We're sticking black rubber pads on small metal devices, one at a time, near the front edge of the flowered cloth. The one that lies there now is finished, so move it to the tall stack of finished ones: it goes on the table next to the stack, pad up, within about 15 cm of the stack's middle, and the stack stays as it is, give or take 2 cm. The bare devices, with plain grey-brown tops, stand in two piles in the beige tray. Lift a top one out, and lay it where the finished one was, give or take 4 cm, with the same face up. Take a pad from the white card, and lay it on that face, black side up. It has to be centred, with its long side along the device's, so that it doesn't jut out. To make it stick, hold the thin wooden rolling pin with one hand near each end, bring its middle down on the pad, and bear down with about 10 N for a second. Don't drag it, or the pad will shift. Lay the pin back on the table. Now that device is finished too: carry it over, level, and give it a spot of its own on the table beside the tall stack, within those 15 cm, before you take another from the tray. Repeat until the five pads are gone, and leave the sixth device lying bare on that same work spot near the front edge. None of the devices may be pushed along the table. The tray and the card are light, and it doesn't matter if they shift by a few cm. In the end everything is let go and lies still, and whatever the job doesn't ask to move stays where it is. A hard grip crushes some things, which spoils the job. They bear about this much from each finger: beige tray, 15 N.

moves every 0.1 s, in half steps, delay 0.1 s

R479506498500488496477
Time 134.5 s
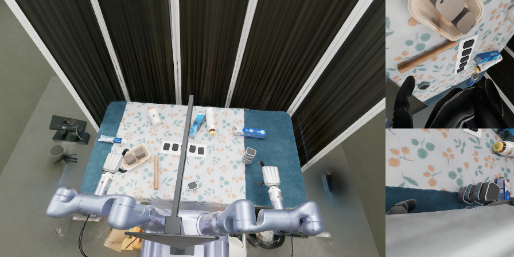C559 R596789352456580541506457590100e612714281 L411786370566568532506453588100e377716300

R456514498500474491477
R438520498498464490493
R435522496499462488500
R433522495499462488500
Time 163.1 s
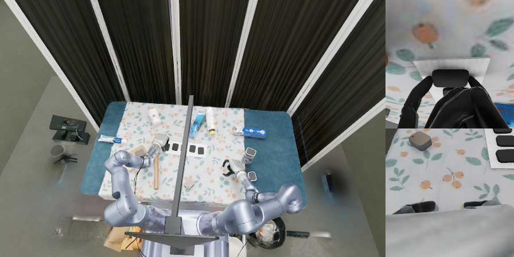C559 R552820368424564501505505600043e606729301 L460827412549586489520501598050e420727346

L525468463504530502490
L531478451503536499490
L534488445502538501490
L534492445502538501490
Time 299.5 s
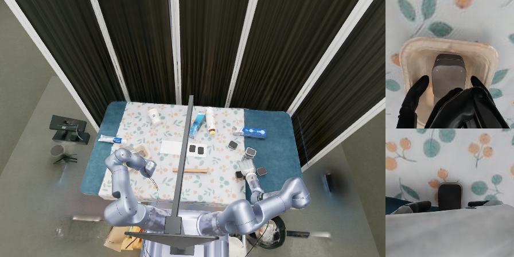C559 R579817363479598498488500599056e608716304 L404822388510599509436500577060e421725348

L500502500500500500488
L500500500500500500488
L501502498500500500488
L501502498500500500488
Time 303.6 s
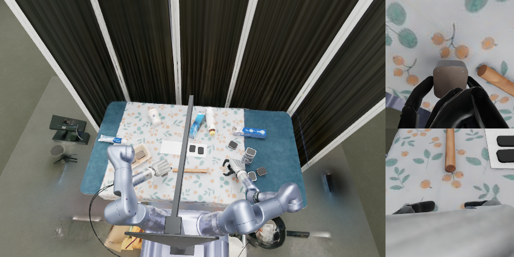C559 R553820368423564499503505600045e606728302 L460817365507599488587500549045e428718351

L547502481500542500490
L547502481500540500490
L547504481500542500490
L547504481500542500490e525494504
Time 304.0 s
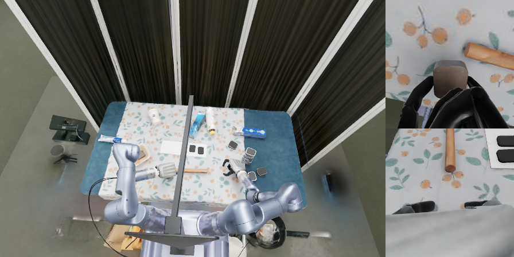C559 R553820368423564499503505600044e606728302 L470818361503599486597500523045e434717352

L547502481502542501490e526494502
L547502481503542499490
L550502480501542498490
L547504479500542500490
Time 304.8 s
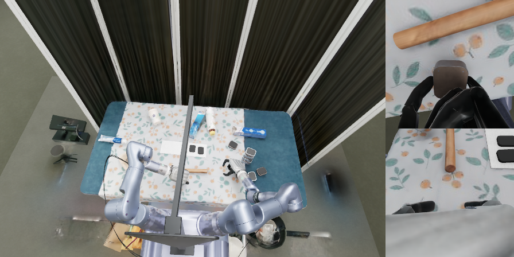C559 R553820368423564499503505600044e606728302 L489820353495599486594500466045e448718352

L543508481501540498490
L530506486500526500490
L521510490502518501490
L518514491500516500490
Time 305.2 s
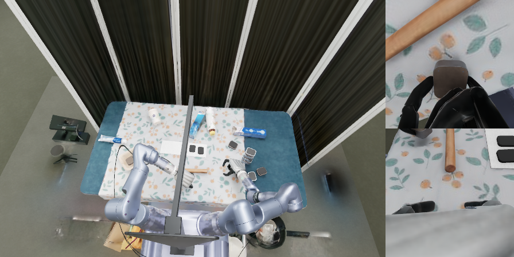C559 R553820368423564499503505600044e606728302 L496822351492599488584500446045e454722350

L516514490501516498490
L512512490500512500490
L508508493498508499490
L504510497
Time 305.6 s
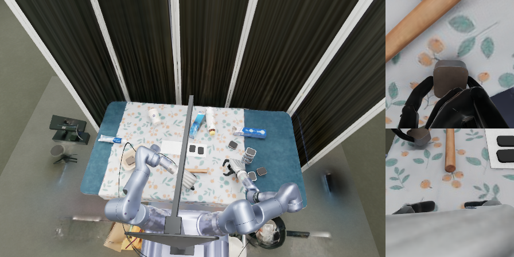C559 R553820368423564499503505600044e606728302 L499824349491599489579500438045e455726348

L499512497
L497514496
L499514497
L499510497
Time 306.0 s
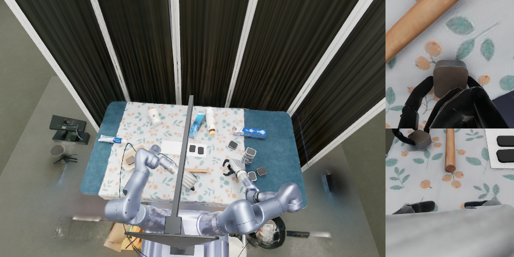C559 R553820368423564499503505600044e606728302 L499827349492599489578500438045e454730347

L499502497500500500522
L499500497500500500522
L500498500500500500511
hold
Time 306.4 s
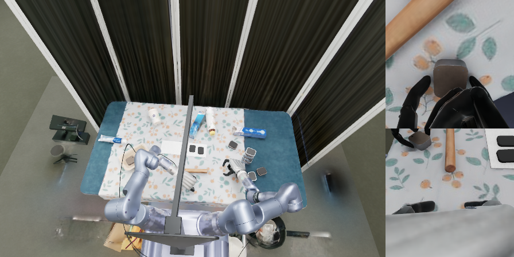C559 R553820368423564499503505600044e606728302 L499828349492599489578499438056e454730347

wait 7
L500488500
L500478500
L503470513498488499511
L504470524494476499511
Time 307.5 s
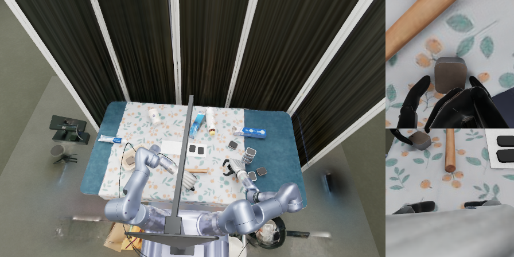C559 R553820368423564499503505600044e606728302 L499825349492599488579499439058e455727348

L503478535494466499507
L502484537493462496500
L502490537493462496500
L501494538492460498500
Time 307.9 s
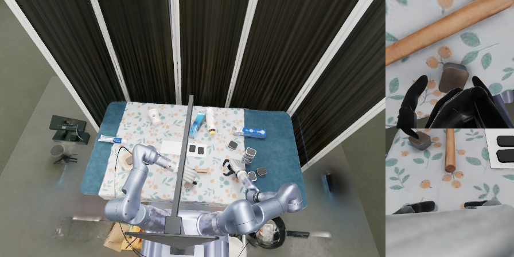C559 R553820368423564499503505600044e606728302 L500820356497598482591495459064e453722350

L502496537492460498500
L501496538493460496500
L499496538490460497500
L499496538490460497500
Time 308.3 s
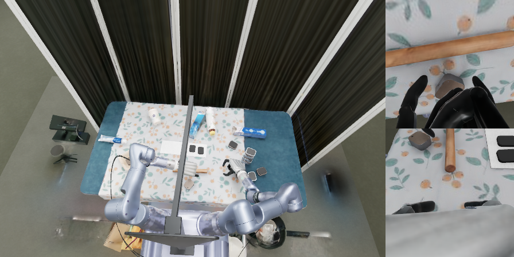C559 R553820368423564499503505600044e606728302 L501819363505597477599491486064e450720351

L499496538493460496500
L500498536492460498500
L500498536490460497500
L502498537491460496500e480494504
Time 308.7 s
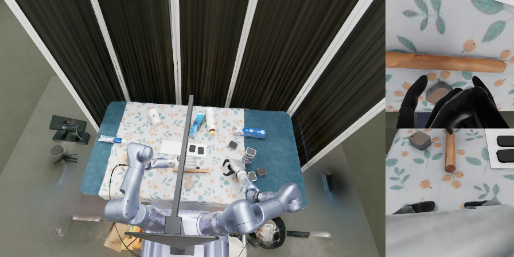C559 R553820368423564499503505600044e606728302 L501818371515596474598489515064e448718352

L500498536491460496500e483494503
L498498535490458497500
L499496538492460498500
L504496538490460497500
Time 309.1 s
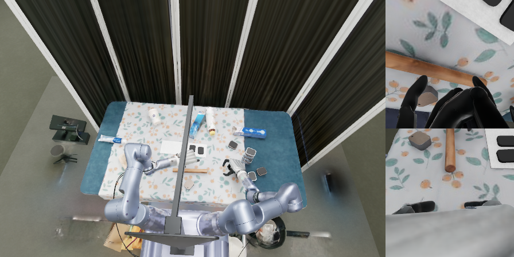C559 R553820368423564499503505600044e606728302 L501817379524594475589488543064e446717352

L504496538490460497500
L503496535491460496500
L503496535491462496500
L504498533490462497500
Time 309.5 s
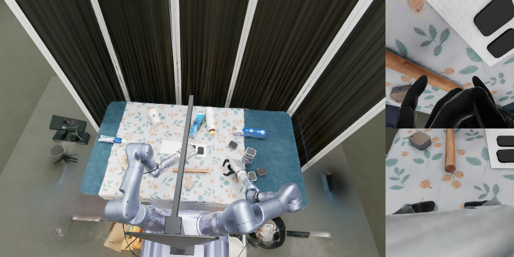C559 R553820368423564499503505600044e606728302 L502816387534591478573490568064e448716352

L504498531490460497500
L504498531491460496500
L504498531491462496500
L504498533491462496500
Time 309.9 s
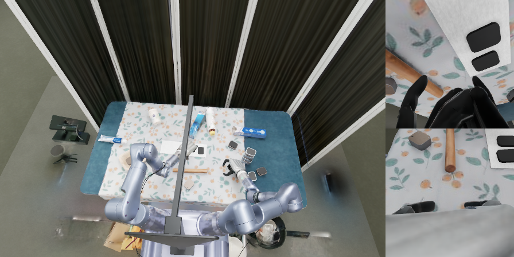C559 R553820368423564499504505600044e606728302 L502815394541589483551493586064e453715351

L504498531491462496500
L504500527492466498500
L504500520495476497500
L504502515495480497500e506506496
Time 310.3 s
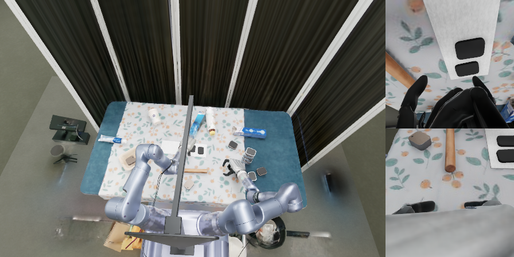C559 R553820368423564499504505600044e606728302 L502814401547588490528497596065e458714350

L502504514494482499500
L503504513495484497500
L502502510496486498500
L503502508496486498500
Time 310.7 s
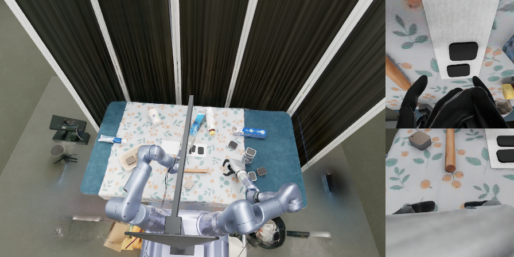C559 R553820368423564499504505600044e606728302 L503814404549587493516499599065e460715349

L503508504498492499500
L503512499
L501510498
L497504501
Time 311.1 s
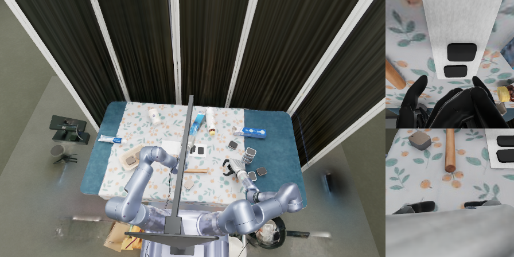C559 R553820368423564499504505600044e606728302 L503815405549587494511500599065e462716349

L496502500
L496504498
hold
hold
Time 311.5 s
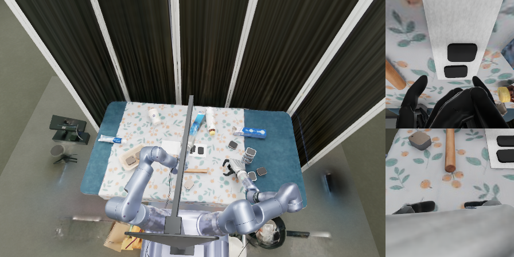C559 R553820368423564499504505600044e606728302 L503815405549587494511500599065e462717349

hold
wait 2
L501512507
L502524514
L501536516
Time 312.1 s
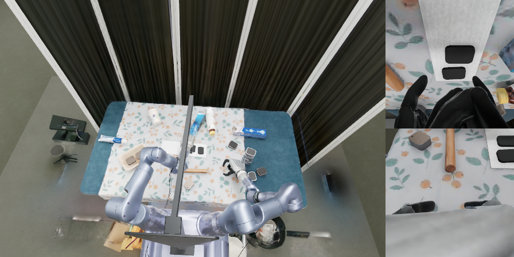C559 R553820368423564499504505600044e606728302 L503817406549587495511500599065e462719348

L500538513
L500528509
L502524505
L502520505
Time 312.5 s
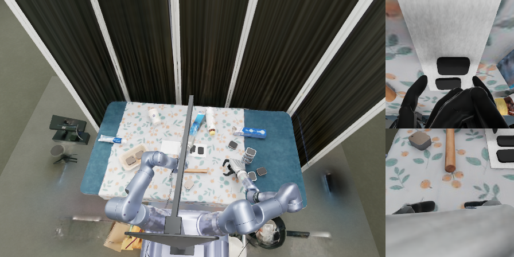C559 R553820368423564499504505600044e606728302 L503823409549587495511500599065e462725346

L499520502
L499514502
L500514500
L501514498
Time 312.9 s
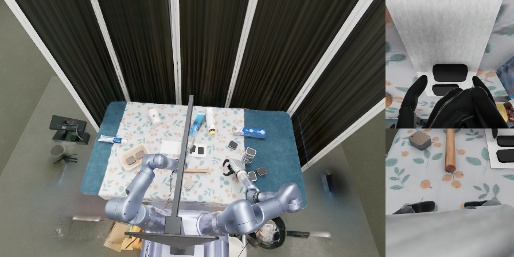C559 R553820368423564499504505600044e606728302 L503826410549587495511500599065e463729345

L501516498
L501516498
L501510498
L500506496498500499494
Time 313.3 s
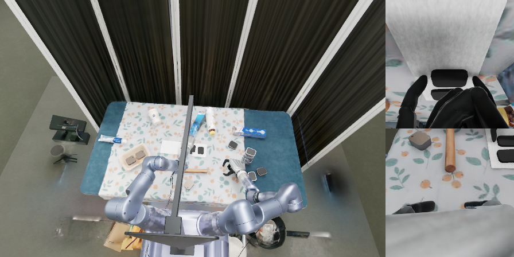C559 R553820368423564499504505600044e606728302 L503829411549587495511499599065e463731344

L499506493498500499494
L499506493497500501488
L499506493497500501488
L500506496498500499488
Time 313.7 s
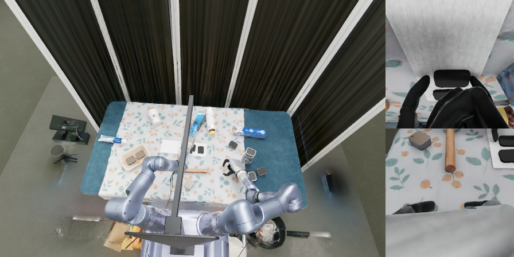C559 R553820368423564499504505600044e606728302 L503829411549587495511499599055e463732344

L500506496498500499488
L500504496497502501488
L500504496497502501494
L500504496498500499494
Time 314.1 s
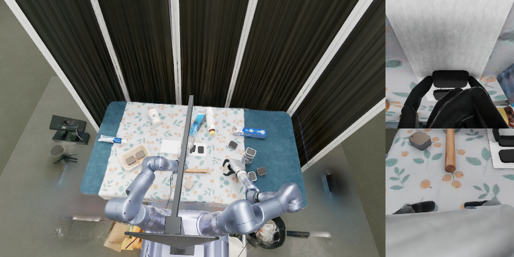C559 R553820368423564499504505600044e606728302 L503829411550587495511500599050e463732344

L500504496500500500494
L500504496499500502504
L500504496
L500504496
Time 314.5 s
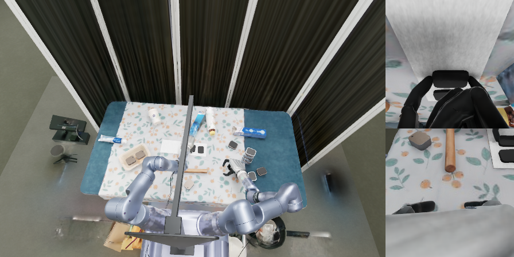C559 R553820368423564499504505600044e606728302 L503829411549587495511499599050e463731344

L500504496
L500504496
L500504496
L500504496
L500504496
L500504496
L500504496
L500504496
L500504496
L502492496498500499490
L502480496
L501466489501506498490
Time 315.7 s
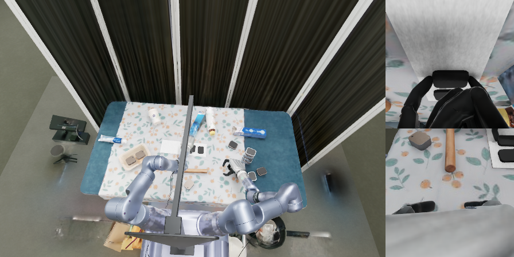C559 R553820368423564499504505600044e606728302 L503829410549587494511501599050e462730345

L501454489503510499490
L497458474504522502490
L499464457504532500490
L493478447504536500490
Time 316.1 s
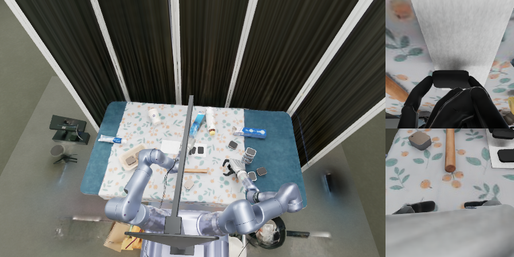C559 R553820368423564499504505600044e606728302 L503822403549586487523502597050e458722349

L492484449504536500490
L494488445504534500490
L495490444503534499490
L495492444503528499490
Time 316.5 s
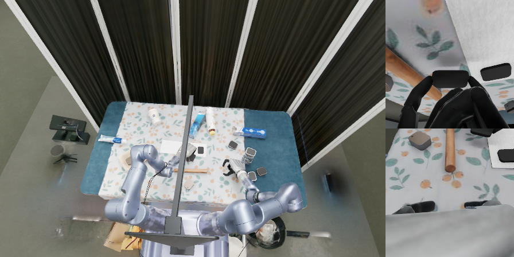C559 R553820368423564499504505600044e606728302 L502821389544586475547502588050e451718351

L494490445504524500490
L497490443503520499490e474502503
L497490445503516499490e477506502
L497490445502510496490
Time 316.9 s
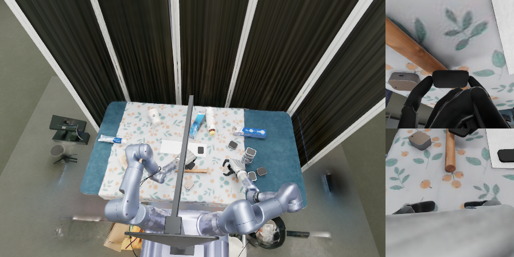C559 R553820368423564499504505600044e606728302 L500821376539587468561502579050e446718352

L497492445504506497490
L496494442
L499494439
L498494445
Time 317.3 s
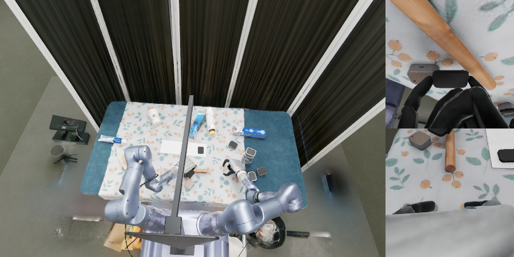C559 R553820368423564499504505600044e606728302 L499820363538587467564501577050e445721351

L497496453
L496498467
L498500477
L500502482
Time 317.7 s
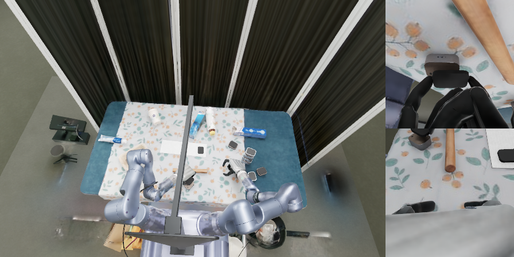C559 R553820368423564499504505600044e606728302 L498820353538587467564501577050e446727350

L501504485
L501502489
L500498496
L501502503
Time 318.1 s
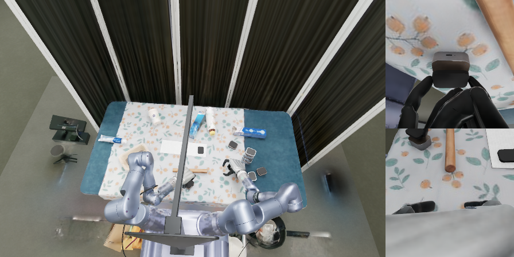C559 R553820368423564499504505600044e606728302 L498822349538587467564501577050e446730348

L502508505
L502510505
L503510504
L504504506
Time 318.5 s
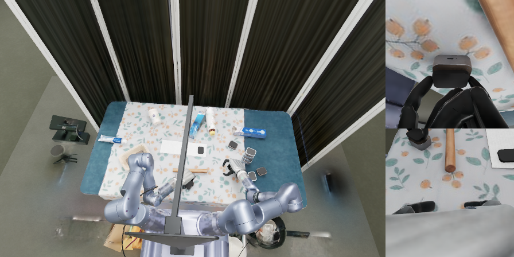C559 R553820368423564499504505600044e606728302 L498824348538587468564501577050e446732348

L504498506
L504496506e490498502
L502496505e490498502
L503494508
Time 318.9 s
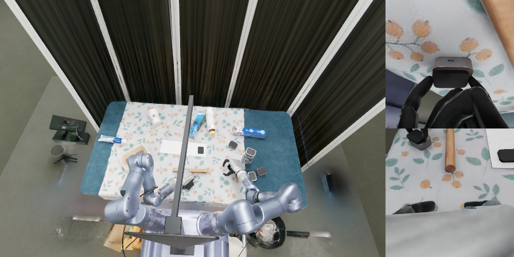C559 R553820368423564499504505600044e606728302 L498825348538587467564501577050e446733347

L502494510
L501496507
L501498503
hold
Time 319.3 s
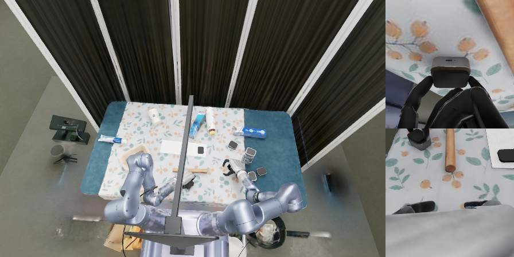C559 R553820368423564499503505600044e606728302 L498824349538587468564500577050e446733347

hold
hold
L499500502
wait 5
L499500502500500500514
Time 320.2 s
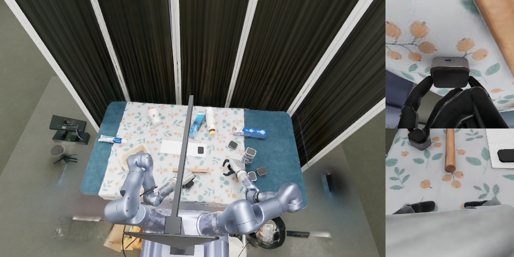C559 R553820368423564499503505600044e606728302 L498824349538587468564500577050e445733347

hold
L500500500500500500496
L500500500500500500493
hold
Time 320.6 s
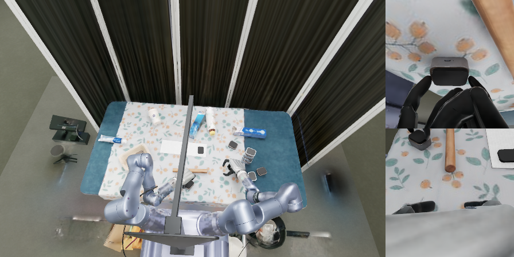C559 R553820368423564499503505600044e606728302 L498824349538587468564500577053e445733348

hold
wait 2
L500500500500500500516
L500500500500500500516
L500500500500500500508
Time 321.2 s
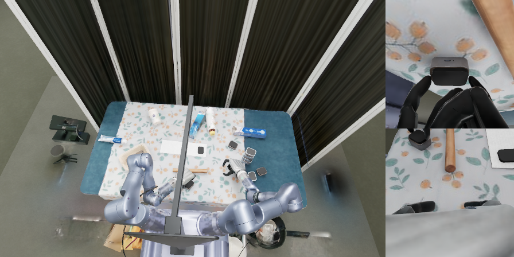C559 R553820368423564499503505600044e606728302 L498824349538587468564500577056e445733348

hold
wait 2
L500490500
L500478500
L490476515496490494500
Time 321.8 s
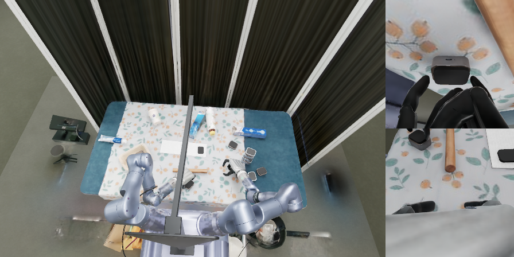C559 R553820368423564499503505600044e606728302 L498823349538587468564500577059e444732348

L478480527493480487500
L467488535492472485480
L466494537491470482480
L465498538491468482492
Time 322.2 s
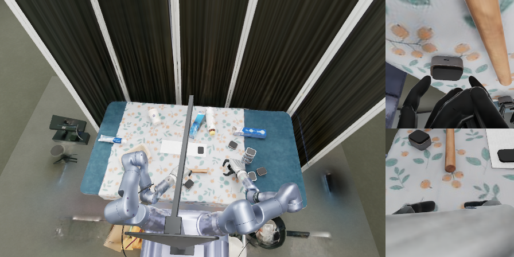C559 R553820368423564499503505600044e606728302 L493819354551580470551499586049e438731349

L465500538491468482500
L466500537491470482500
L463500538493470483500
L467500535492472485500
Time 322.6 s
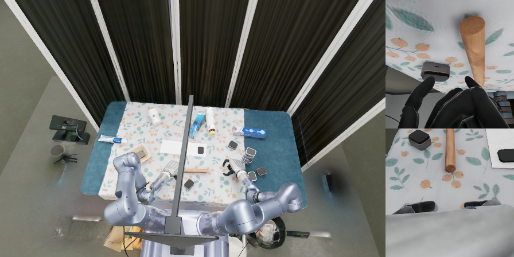C559 R553820368423564499503505600044e606728302 L486819362568570479530500595043e429732347

L473502527493476487500
L478502522494480490500
L487500513496490494500
L489500513498492495500
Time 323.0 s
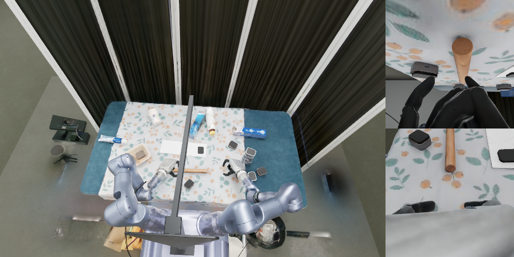C559 R553820368423564499503505600044e606728302 L481820367576563487515503599043e424733346

L489500513496490494500
L489500513496490496500
L489500513497490496500
L490500511498490495500e484504492
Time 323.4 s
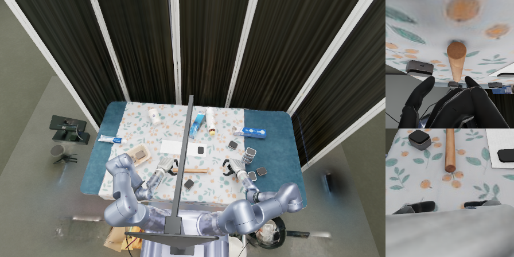C559 R553820368423564499503505600044e606728302 L479819369579560490509504599043e422733345

L488502510498490495500
L491500509497492496500
L496498507
hold
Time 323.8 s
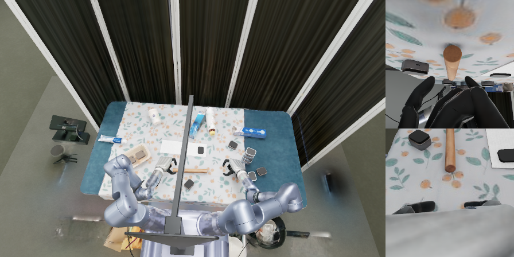C559 R553820368423564499503505600044e606728302 L477820371581558494504506600043e419733344

hold
hold
R481502502
R461504503
R437504504
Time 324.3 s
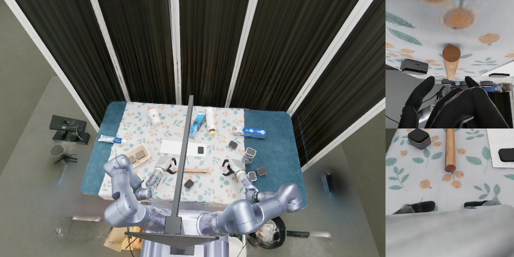C559 R551821368424565499503505600044e605730303 L477820371582558494503506600043e419733344

R432506506
R428506504
R431506503
R436506503 L501512498
